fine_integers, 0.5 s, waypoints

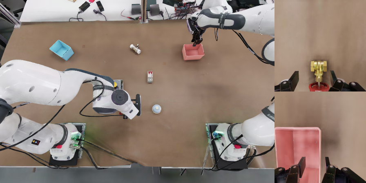R 665 -382 92, -13 0 -99, 99 6 -13, 40. L 157 129 58, 4 1 -100, -100 -1 -4, 64. Camera -12 36 938, 32 2 -95, 0 -100 -2
66542,-38187,9158,-20918,-22129,1413,4047,15655,12856,5810,-22098,21826,-383,6380

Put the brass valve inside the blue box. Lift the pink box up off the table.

66850,-38310,5711,-21085,-22211,1233,3992,15079,12362,2117,-22308,22029,53,6416
